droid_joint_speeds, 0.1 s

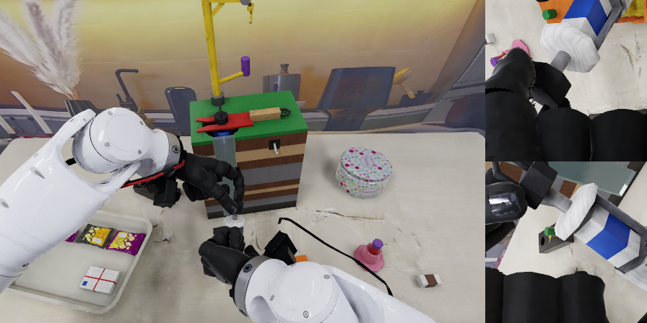R joints -84 -60 35 -129 -152 -47 16, 346 26 171, 77 -18 -61, -24 -97 -1, 51, tips -45 -113 209, -28 -168 209, -30 -119 117, -5 -123 123, 0 -119 94. L joints 53 -54 -50 -102 6 26 -58, 400 15 210, -49 -73 -48, 79 -14 -60, 23, tips -2 121 219, 1 151 207, -11 112 130, -3 124 111, 16 121 105. Camera 71 -10 673, 69 2 -72, -2 -100 -4

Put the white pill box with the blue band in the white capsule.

[0.05, 0.22, -0.54, 0.14, -0.18, 0.54, 0.29, 0.42, 0.000, 0.000, 0.000, 0.000, 0.000, 0.000, 0.000, 0.000, 0.000, 0.000, 0.000, 0.000, 0.000, 0.000, 0.000, 0.00, 0.00, 0.00, 0.00, 0.00, 0.00, 0.00, 1.00, 0.000, 0.000, 0.000, 0.000, 0.000, 0.000, 0.000, 0.000, 0.000, 0.000, 0.000, 0.000, 0.000, 0.000, 0.000]
